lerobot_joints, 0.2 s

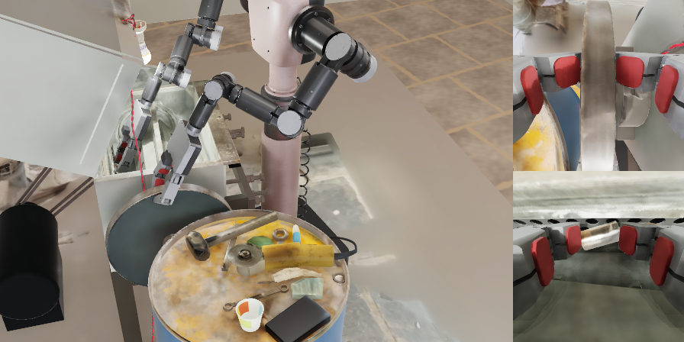R joints -60 108 -145 41 -11 -55 -105, 608 -187 -111, 49 3 -87, -21 -97 -15, 42. L joints -134 -83 139 -85 -21 85 -37, 620 279 81, 47 -12 -88, -24 -97 0, 12. Torso joints 148. Base. Head -10 60. Camera 1077 1781 1378, -38 -70 -61, -88 48 0
{"right_j1.pos": -60.4, "right_j2.pos": 107.8, "right_j3.pos": -144.6, "right_j4.pos": 41.2, "right_j5.pos": -11.1, "right_j6.pos": -55.0, "right_j7.pos": -104.8, "right_grip.pos": 39, "left_j1.pos": -133.8, "left_j2.pos": -82.6, "left_j3.pos": 139.4, "left_j4.pos": -85.3, "left_j5.pos": -21.5, "left_j6.pos": 85.2, "left_j7.pos": -37.2, "left_grip.pos": 11, "t1.pos": 148.2, "forward.pos": 0.0, "left.pos": 0.0, "turn_left.pos": 0.0, "pan.pos": -9.9, "tilt.pos": 60.0}

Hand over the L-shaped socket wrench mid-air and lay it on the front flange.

{"right_j1.pos": -60.5, "right_j2.pos": 107.6, "right_j3.pos": -144.5, "right_j4.pos": 41.7, "right_j5.pos": -11.1, "right_j6.pos": -55.5, "right_j7.pos": -104.9, "right_grip.pos": 66, "left_j1.pos": -133.8, "left_j2.pos": -82.6, "left_j3.pos": 139.4, "left_j4.pos": -85.3, "left_j5.pos": -21.5, "left_j6.pos": 85.2, "left_j7.pos": -37.2, "left_grip.pos": 10, "t1.pos": 148.2, "forward.pos": -0.2, "left.pos": 0.0, "turn_left.pos": 0.0, "pan.pos": -9.8, "tilt.pos": 60.0}
